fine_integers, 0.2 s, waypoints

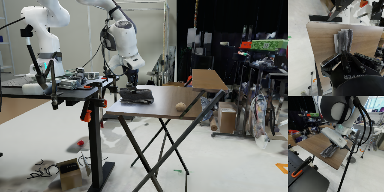R 550 -144 75, 2 42 -91, 0 91 42, 9. Camera 818 -1180 328, -20 95 -25, 98 21 0
54971,-14381,7534,105,30542,6659,882

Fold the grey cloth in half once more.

55238,-14146,5886,35,30285,8226,0
